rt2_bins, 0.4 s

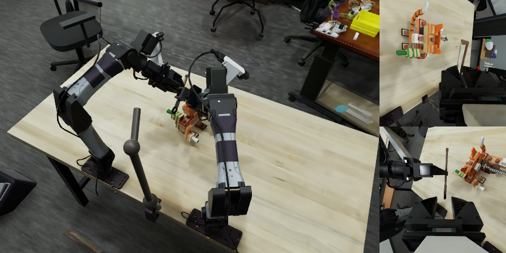R 234 -12 343, 36 70 -61, 35 -71 -61, 40. L 303 53 309, 32 -70 -64, -5 -69 72, 15. Camera -382 -345 1064, 56 29 -78, 47 -88 0

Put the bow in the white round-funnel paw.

0 128 128 128 128 128 128 144 128 128 129 128 129 128 255
